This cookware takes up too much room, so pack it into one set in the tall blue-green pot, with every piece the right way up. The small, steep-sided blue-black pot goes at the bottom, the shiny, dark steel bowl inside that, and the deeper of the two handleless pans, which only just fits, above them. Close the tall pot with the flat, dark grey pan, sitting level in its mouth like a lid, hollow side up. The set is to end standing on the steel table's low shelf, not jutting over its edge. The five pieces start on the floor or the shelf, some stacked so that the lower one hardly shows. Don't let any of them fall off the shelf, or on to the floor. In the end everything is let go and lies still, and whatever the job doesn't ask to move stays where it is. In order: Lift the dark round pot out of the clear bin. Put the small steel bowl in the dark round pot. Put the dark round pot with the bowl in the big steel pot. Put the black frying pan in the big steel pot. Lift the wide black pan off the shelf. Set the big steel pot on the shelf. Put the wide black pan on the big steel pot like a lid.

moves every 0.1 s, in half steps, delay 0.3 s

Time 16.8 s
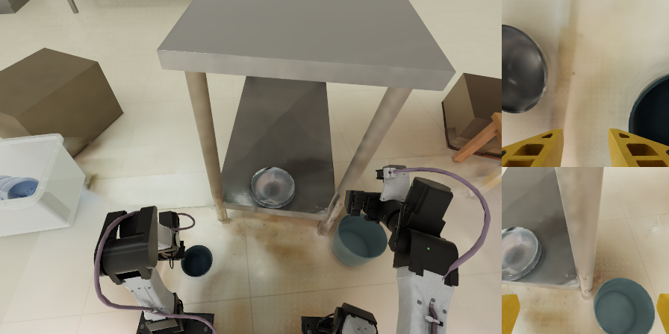C552 R578639336503558582600502495094 L426733332472594519596526512029

L469494513501502510500
L471494513503502508500
L473494511503502508500
L473496511501502508500
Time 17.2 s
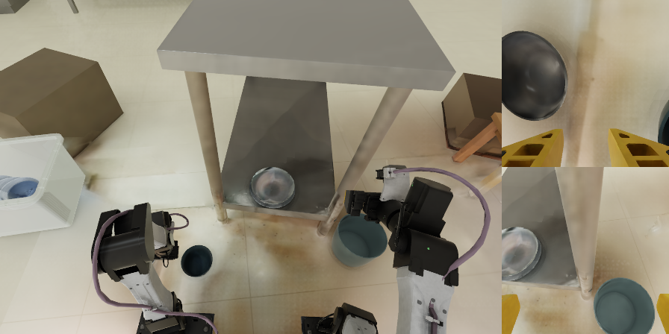C552 R578639336503558582600502495094 L420734333469593519595529511029

L475496512501500508500
L479494512503500506500
L485492511503500506500
L489492509504500504500
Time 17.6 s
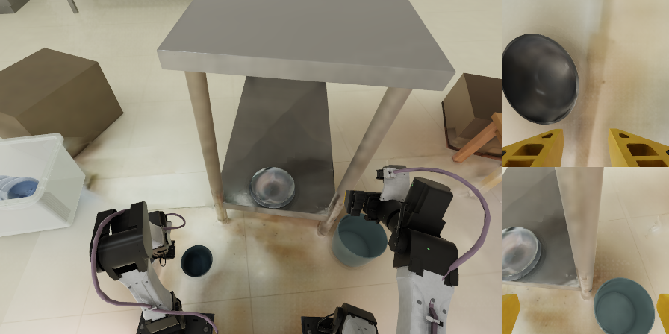C552 R578639336503558582600502495094 L417734333468593519595531510029

L491492509504500504500
L491492509504498504500
L491492509504498504500
L493494509504498504500
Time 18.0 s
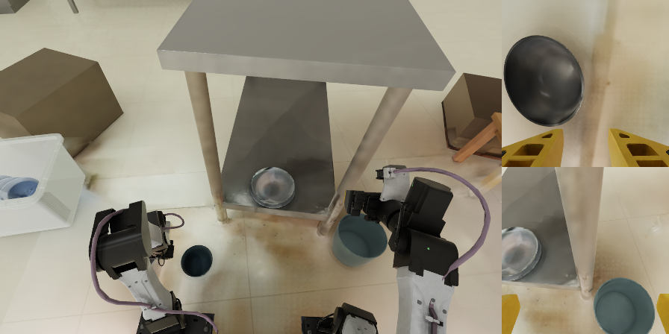C552 R578639336503558582600502495094 L416734333467593519594531509029

L495494506
L498496504
hold
hold
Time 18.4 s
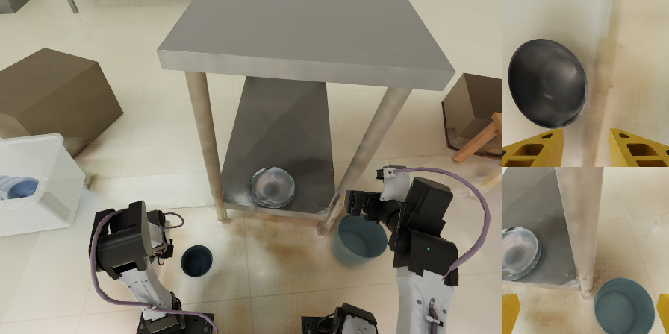C552 R578639336503558582600502495094 L415734334466592520594533510029

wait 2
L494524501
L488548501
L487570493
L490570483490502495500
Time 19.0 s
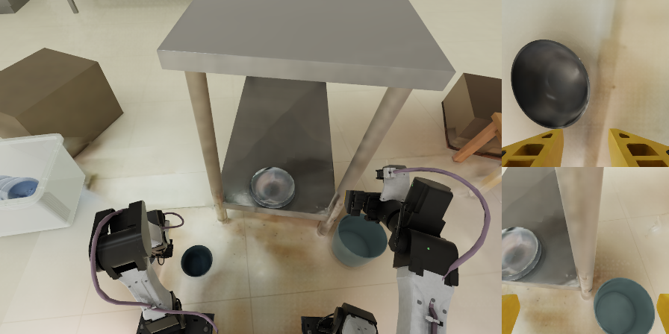C552 R578639336503558582600502495094 L414733336464591522593534511029

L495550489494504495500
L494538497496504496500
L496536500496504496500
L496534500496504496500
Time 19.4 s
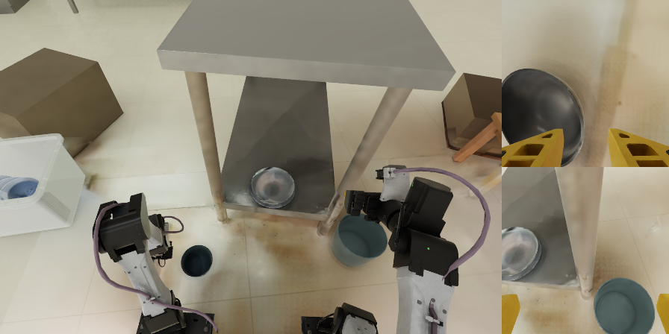C552 R578639336503558582600502495094 L412742336464591522593535512029

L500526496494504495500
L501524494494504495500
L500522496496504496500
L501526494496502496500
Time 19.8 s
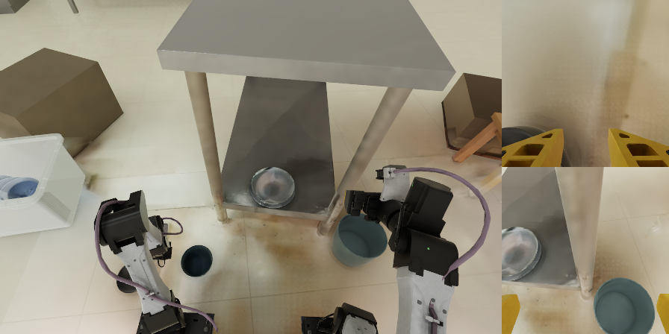C552 R578639336503558582600502495094 L410746337463590522593535512029

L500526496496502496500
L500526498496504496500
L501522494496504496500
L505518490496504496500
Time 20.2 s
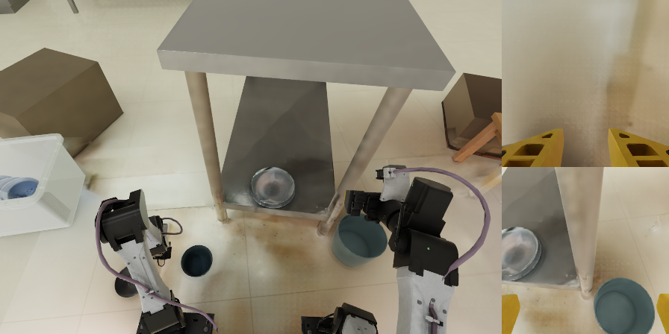C552 R578639336503558582600502495094 L408749338463590521593535512029

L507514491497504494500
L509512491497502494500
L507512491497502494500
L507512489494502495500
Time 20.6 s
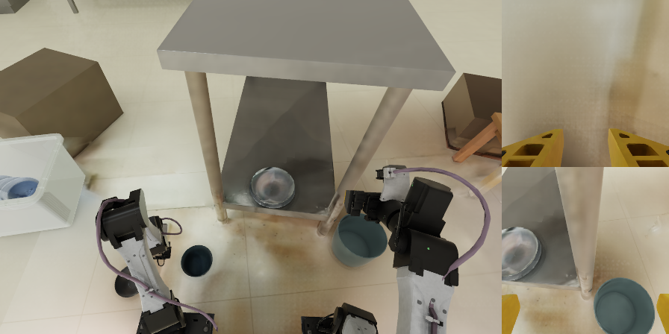C552 R578639336503558582600502495094 L408750339463590522593536512029

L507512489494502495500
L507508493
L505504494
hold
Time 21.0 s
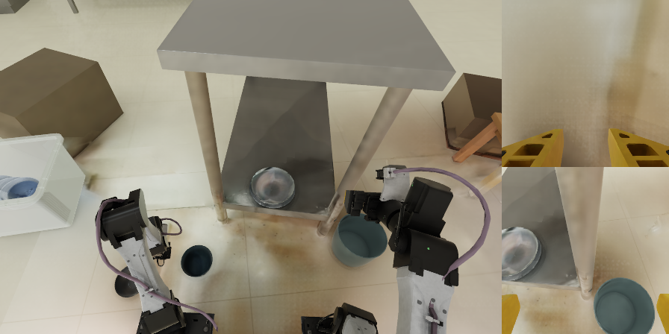C552 R578639336503558582600502495094 L408751339464591521593534511029

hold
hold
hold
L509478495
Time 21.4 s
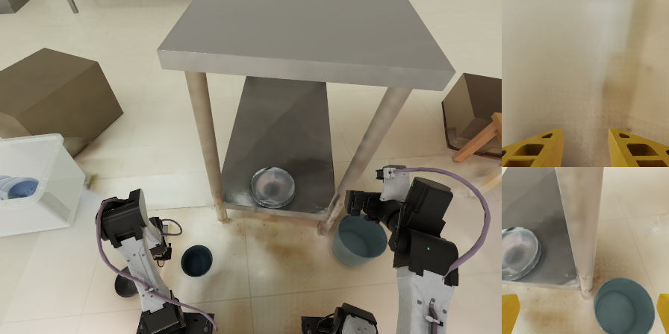C552 R578639336503558582600502495094 L408751338465591521594533510029

L517456490
L523426486
L525406488510498505500
L526406460510490503500
L521412432508480503500
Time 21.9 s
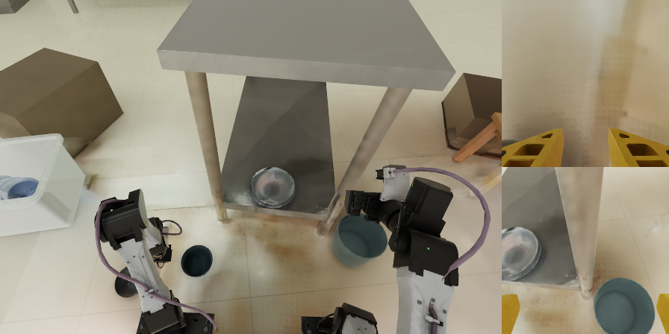C552 R578639336503558582600502495094 L410749335467593517594532509029

L507444426506474503500
L495472443508476505500
L489494451504478504500
L490498457502480504500
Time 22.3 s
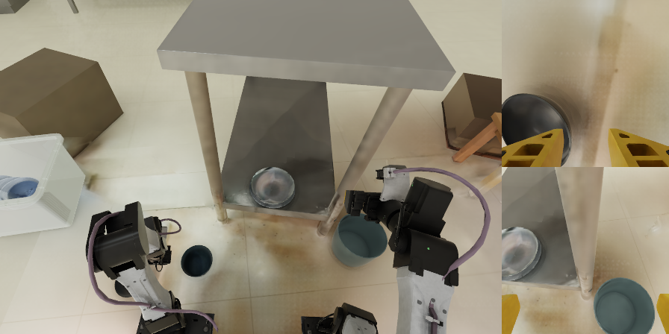C552 R578639336503558582600502495094 L414735328467593518594532512029

L489492471505484507500
L488490477505486507500
L488490479505486507500
L490492479506488505500
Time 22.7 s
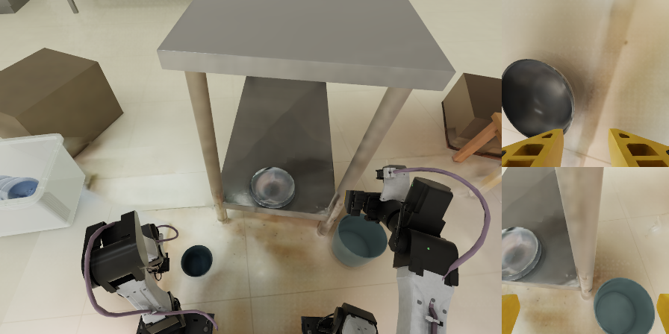C552 R578639336503558582600502495094 L414734320466593514593531520029

L490492479506488505500
L492492479504488504500
L493492487504490504500
L495492491506492505500
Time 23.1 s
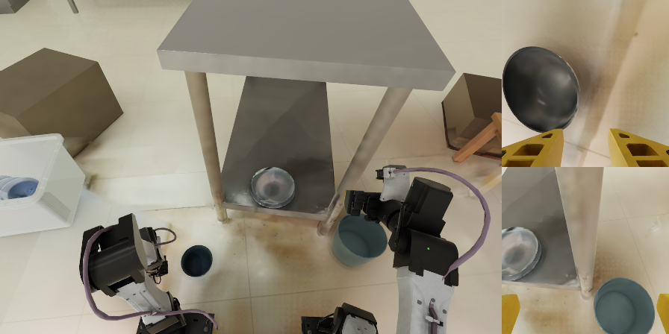C552 R578639336503558582600502495094 L412734316464593513591532525029

L497492494506494505500
L497492494504494504500
L496492498506494505500
L496492498506494505500
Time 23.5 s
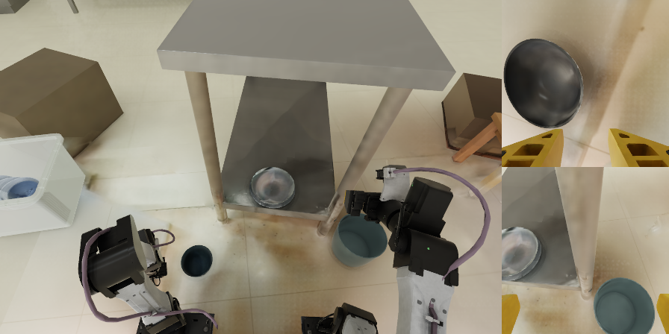C552 R578639336503558582600502495094 L412734315464593512591532526029

L496494496504496504500
L496496496
hold
hold
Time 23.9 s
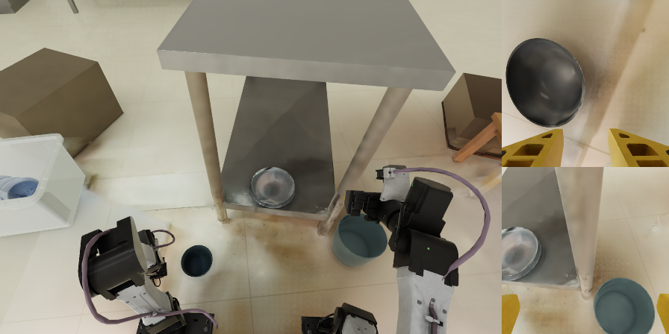C552 R578639336503558582600502495094 L412733315463592513590532528029

hold
hold
hold
L494520501
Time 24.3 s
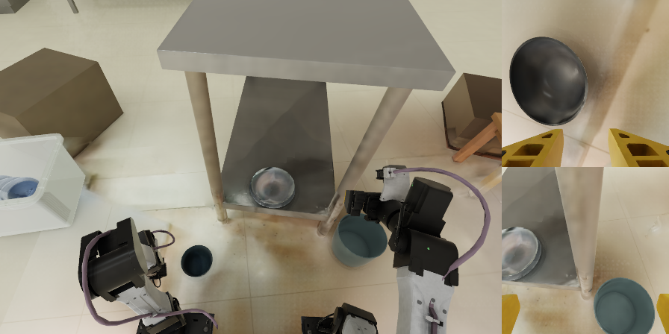C552 R578639336503558582600502495094 L412733315462592513590533529029

L488540501
L491562491494500497500
L495570485488504495500
L501550488490506495500
L496540498492506495500
L489534511496506498500
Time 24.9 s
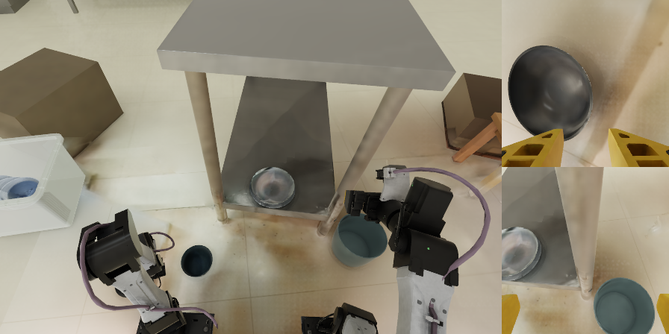C552 R578639336503558582600502495094 L408738316459590515588534533029

L491530509496506496500
L493528511496508496500
L491526513498508496500
L491528515498508496500
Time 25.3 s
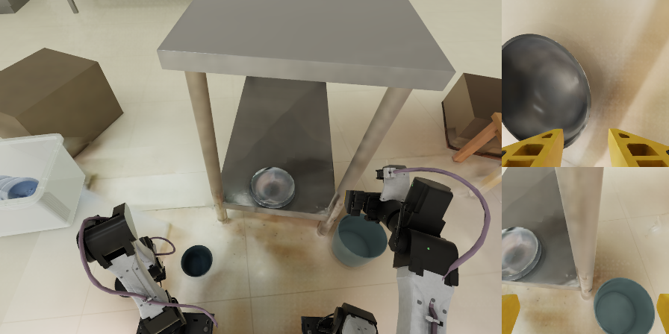C552 R578639336503558582600502495094 L407744315460591513588534533029

L497522512498508496500
L499522512498508496500
L497522512498508496500
L495524512498506496500
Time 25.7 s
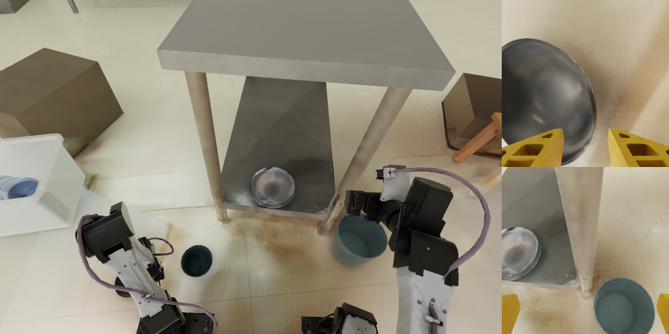C552 R578639336503558582600502495094 L405747315460591512588535533029

L495526512498506496500
L499522510498508496500
L501518508496508496500
L503514506496508496500
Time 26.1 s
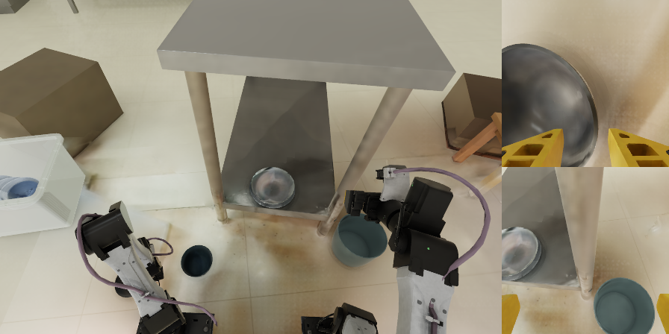C552 R578639336503558582600502495094 L404749316459591513588535533029

L503512508498506496500
L506514505496506496500
L506514503496506496500
L506510503498506496500
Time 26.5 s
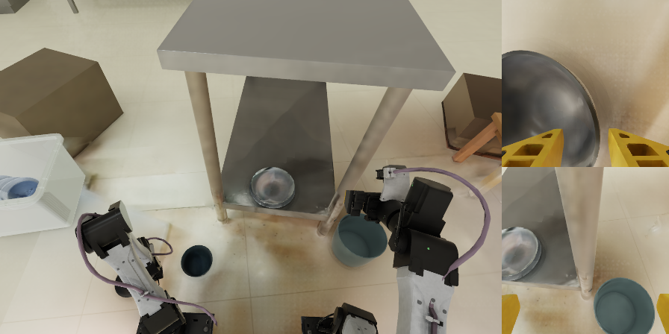C552 R578639336503558582600502495094 L403750317459590513588535532029

L506506501
L504504500
hold
hold
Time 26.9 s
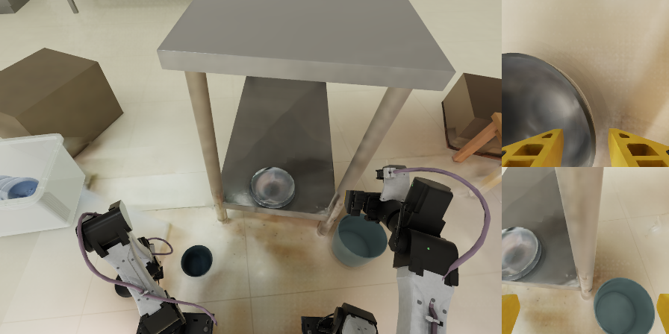C552 R578639336503558582600502495094 L403751317461591513589534530029

hold
hold
L498500502500500500470
L498500502500500500470
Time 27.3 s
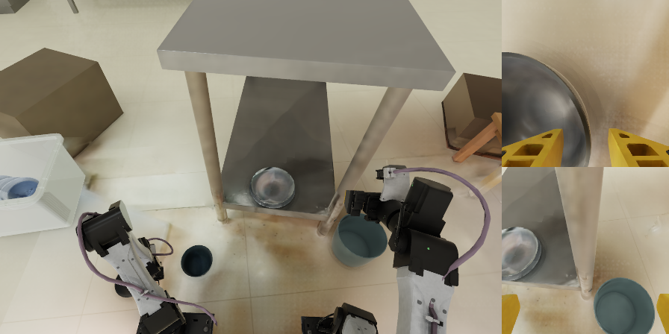C552 R578639336503558582600502495094 L404751317462591513590533529029

L498500500500500500492
hold
hold
hold
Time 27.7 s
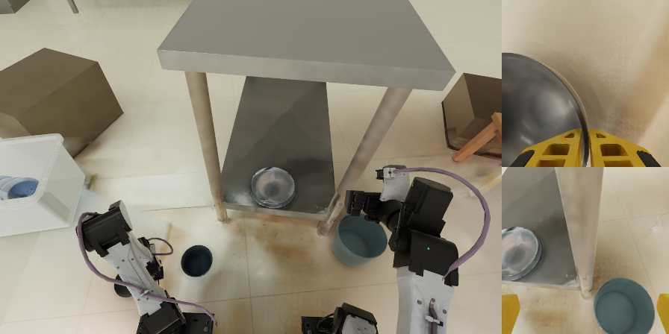C552 R578639336503558582600502495094 L403751318461591513589534529003

L508468503
L514434503
L542414520
L563410538509498509497
L579432538507496509497
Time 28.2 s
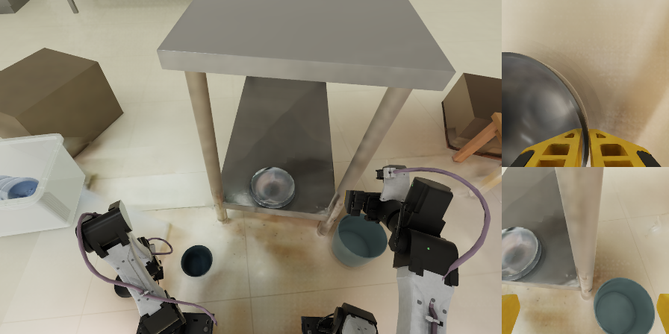C552 R578639336503558582600502495094 L405750316464593511590532528003

L574450527505488509497
L562462520507484511497
L560464528511484511497
L558462540515484513497
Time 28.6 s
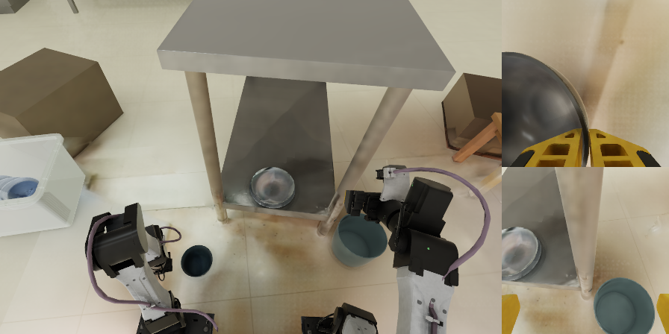C552 R578639336503558582600502495094 L419738321467594511593530522003

L558462544515486511497
L560464544515486511497
L564466544517486510497
L564470544517486510497
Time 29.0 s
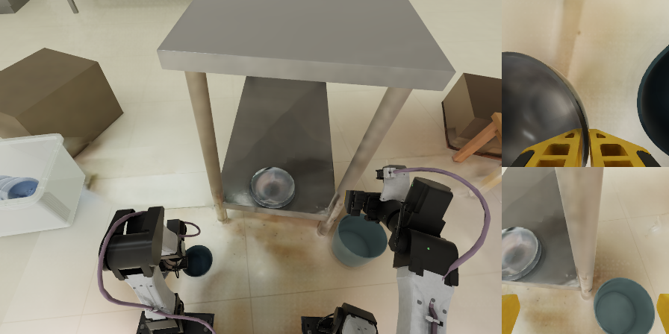C552 R578639336503558582600502495094 L430736322466594508592532521003

L566476543517486510497
L569484539513486509497
L563490532511488509497
L542490524511488507497
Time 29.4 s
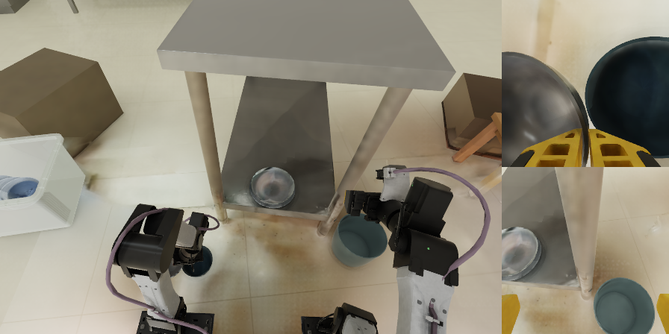C552 R578639336503558582600502495094 L442732328464593510592533523003

L532494521511490507497
L529498517509492507497
L531500517507494507497
L525498516507494507497
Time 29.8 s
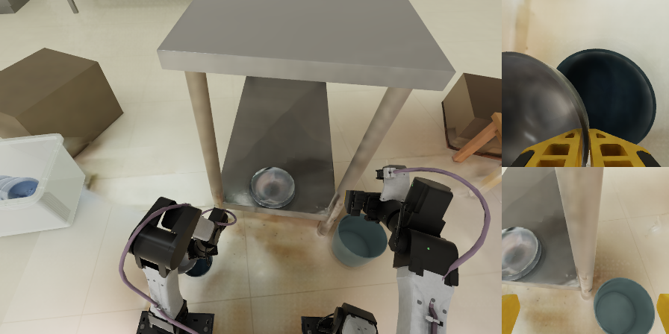C552 R578639336503558582600502495094 L453732332464592511591533527003

L521496516507496507497
L517496512505496507497
L515496509505498507497
L515498509505498507497
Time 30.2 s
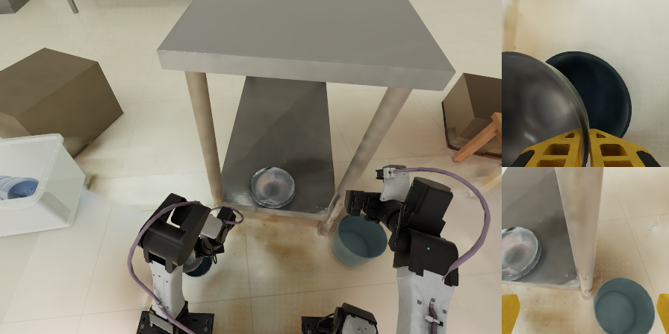C552 R578639336503558582600502495094 L458733334463592511590532528003

L515496509505498507497
L513496509505498507497
L509494509505500507497
L505494507505500507497
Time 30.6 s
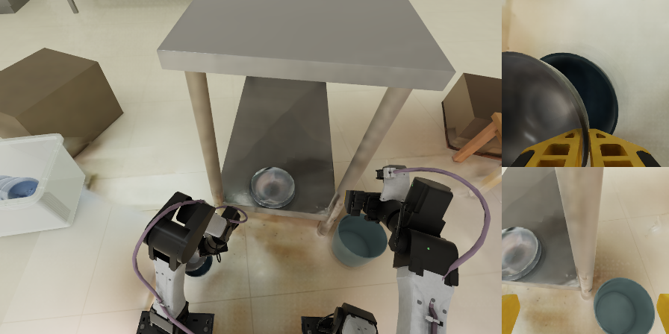C552 R578639336503558582600502495094 L460734335463592511590533529003

L502494504505500507497
L500494502505500507497
L500494502503500506497
L500494502503500506497
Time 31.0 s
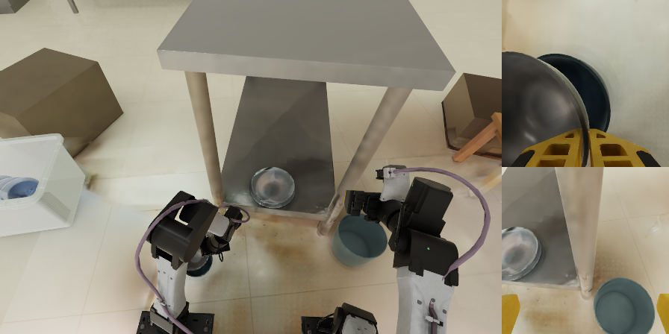C552 R578639336503558582600502495094 L462734336463592511590532529003

L498494504503500506497
L497494506504500504497
L498496504
hold
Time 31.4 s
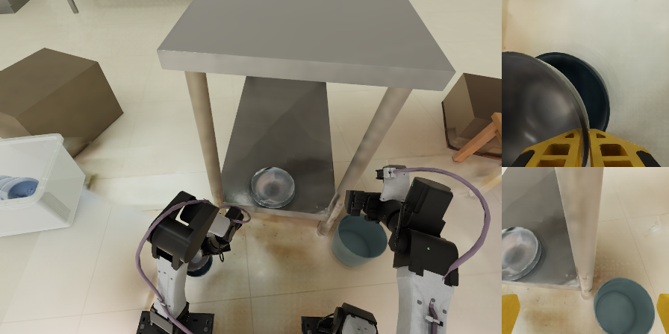C552 R578639336503558582600502495094 L462734336462592512590533530003

hold
hold
hold
L501514494498500504498
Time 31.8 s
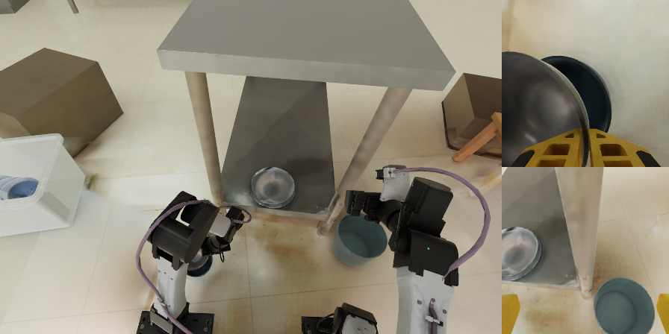C552 R578639336503558582600502495094 L462733336461591513589534530003

L501528488493498507498
L501538486491498507498
L499538488493496505498
L499524494
L500522500
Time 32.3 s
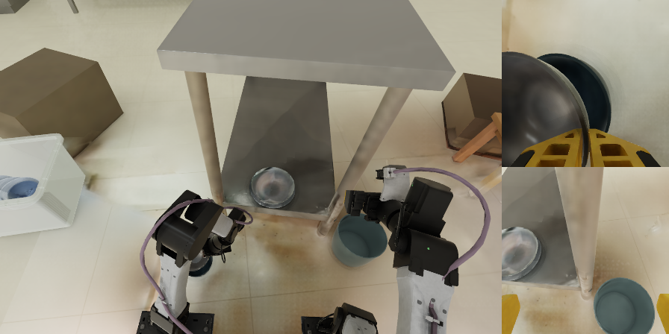C552 R578639336503558582600502495094 L462736335458590511588537529003

L501520506
L503522506
L502516502
L502514502
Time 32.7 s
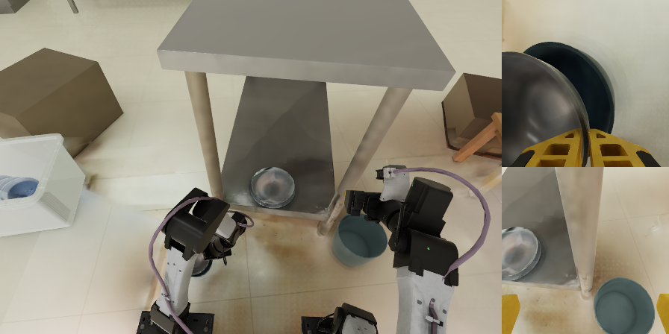C552 R578639336503558582600502495094 L462740333456590507587540529003

L502516504
L502520504
L502520504
L500514502
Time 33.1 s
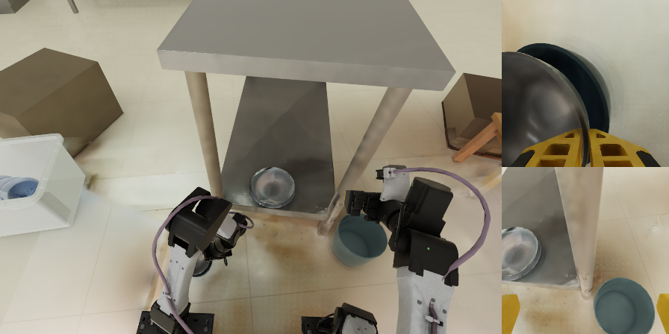C552 R578639336503558582600502495094 L462743334456589507587540529003

L500508502
L500504502
hold
L500504502502500500518
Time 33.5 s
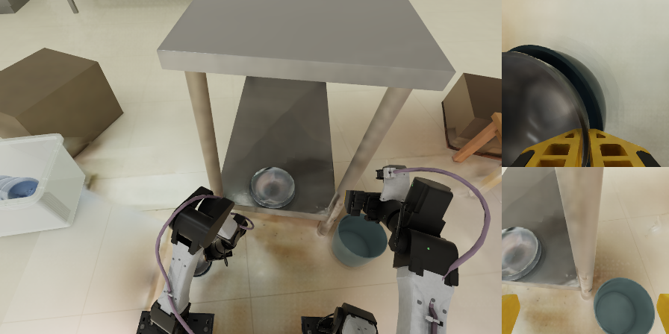C552 R578639336503558582600502495094 L462745334456589507587540529003

L498502500500500500518
L498502498500500500512
hold
hold
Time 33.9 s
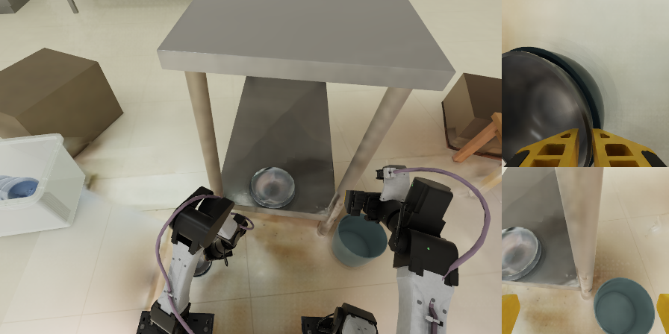C552 R578639336503558582600502495094 L462745334456589508587540529019

L498502496
L498502496
L498502496
L498502496
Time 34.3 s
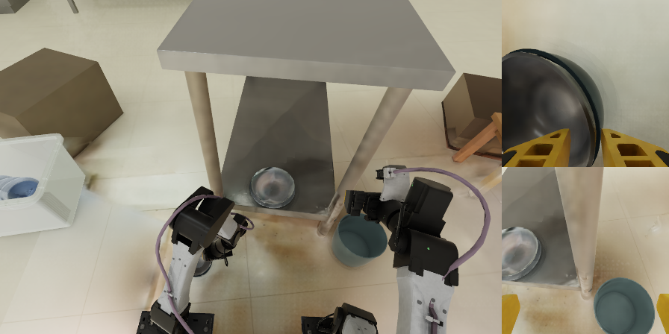C552 R578639336503558582600502495094 L462745335456589508587540530020

L498502496
L498500496
L498500496
L498500496
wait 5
R476520498496500502492 L508486499
R452538495489500505492 L516470498
R438558496485502509500 L524456498
R458546494489506507500 L527456511506500497500
R463546490489510507491 L525444516511500493500
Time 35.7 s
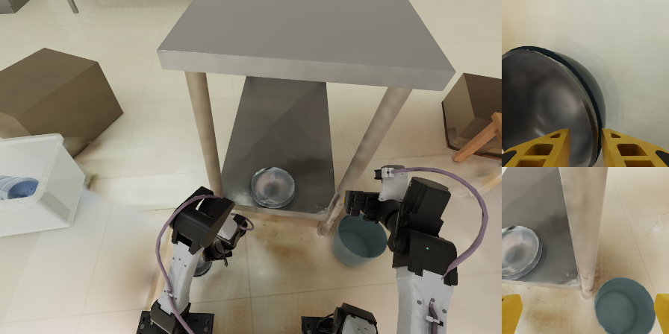C552 R575641336502559581600502497089 L462745333455589507586541529020

R455548492489510507491 L521434514511502491500
R444556493487510509500 L521422512511502489500
R462544494489512507500 L516438506507502491500
R464544495489514505491 L492444499505508488500
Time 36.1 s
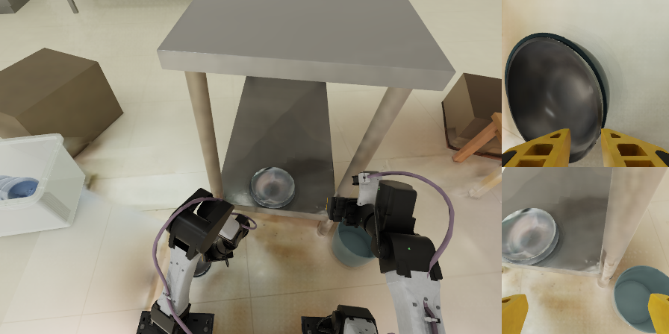C552 R565649335497565576600505500080 L463739332455589506587542527020

R456550496489514505491 L469444493506512484500
R446560495487512507500 L452434493506516480500
R464548495489514505500 L464448503506516484500
R464550495489514505491 L459456504506520484507
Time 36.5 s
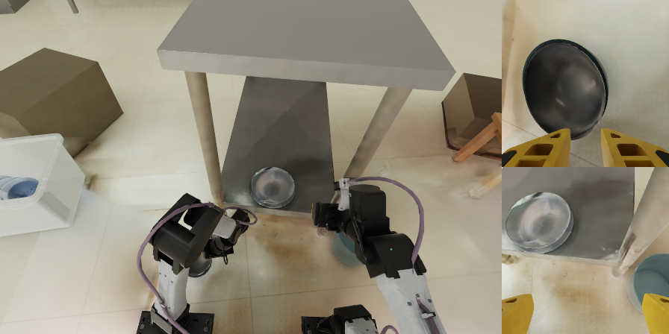C552 R555655334494569572600508500072 L464730331460591510589537528020

R454552496489514505491 L450462499506522484507
R444558493489512505500 L434458496506524482500
R460548494489514505500 L456466500506524484500
R462548494492514503492 L456470500505528486500
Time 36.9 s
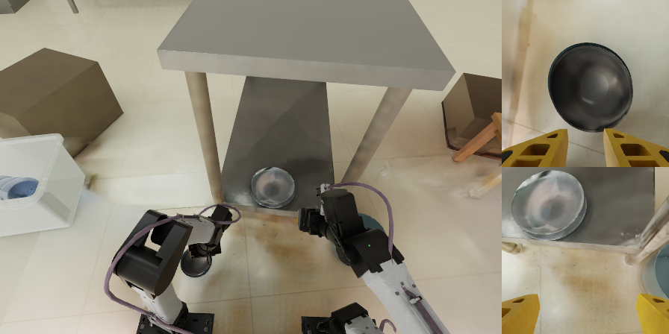C552 R545665333493574566599510499062 L454721330469594515593527525026

R454548494491514505492 L450470497506528484500
R445558491489512505500 L436464496510528483500
R461548492492512503500 L456470500507528487500
R461546492492514503491 L458474496507532487500
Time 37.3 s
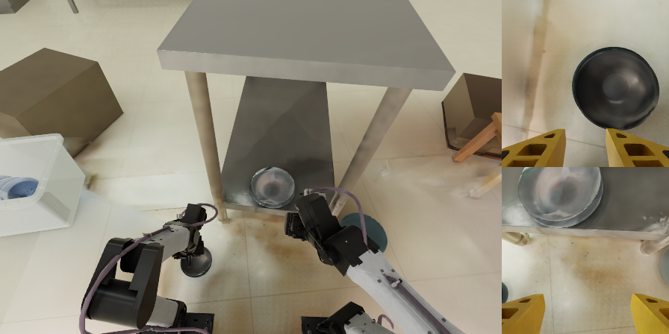C552 R537671332493578562599512496056 L445717328477595519596519521026

R453550491492514503491 L452474493509532485500
R443558490490512503500 L441468490511532485500
R459544492492512501500 L462472496511532487500
R459542492494512501492 L462468502513536487500
